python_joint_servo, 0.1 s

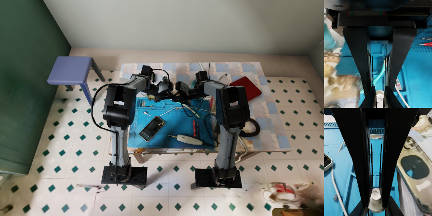R joints 9 125 79 -28 -61 -71, 401 -12 64, 1 88 -47, 100 -1 -1, 19. L joints -10 122 82 -34 58 70, 401 3 84, 0 -86 -51, -100 0 1, 12. Camera -92 36 865, 47 2 -88, 3 -100 -1
right.servo_j([0.149, 2.175, 1.375, -0.488, -1.068, -1.240])
right.gripper.move(0.019)
left.servo_j([-0.178, 2.128, 1.438, -0.592, 1.008, 1.225])
left.gripper.move(0.012)

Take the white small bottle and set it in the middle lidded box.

right.servo_j([0.148, 2.173, 1.376, -0.491, -1.068, -1.241])
right.gripper.move(0.008)
left.servo_j([-0.156, 2.133, 1.468, -0.660, 1.023, 1.275])
left.gripper.move(0.023)
